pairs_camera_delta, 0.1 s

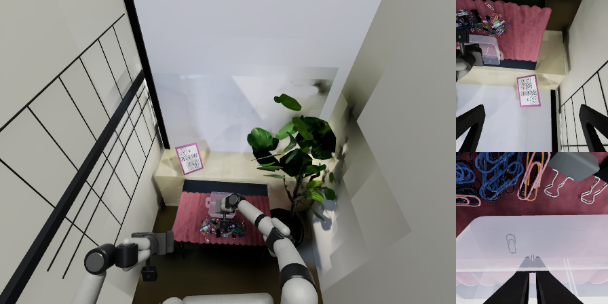R -15 316 1256, -1 40 92, -100 -6 1, 6. L -249 308 812, 1 14 99, -100 5 0, 89. Camera 1173, 1 -67 -74

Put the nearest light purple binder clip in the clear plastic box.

R: position x=-2 y=+1 z=+0 rotation rx=-0.1 ry=-0.4 rz=-0.3 grip=+12
